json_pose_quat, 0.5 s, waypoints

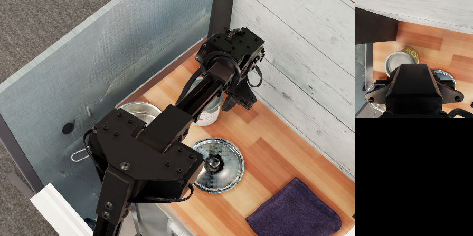R 349 144 79, -4 16 -99, 22 -96 -16, 23. Camera 17 -147 852, 30 35 -89, 76 -65 0
{"arm": {"position": [0.349, 0.144, 0.079], "rotation": [0.082, -0.990, -0.112, 0.009], "gripper": 0.023}}

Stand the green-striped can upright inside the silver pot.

{"arm": {"position": [0.345, 0.143, 0.060], "rotation": [0.086, -0.990, -0.110, 0.014]}}
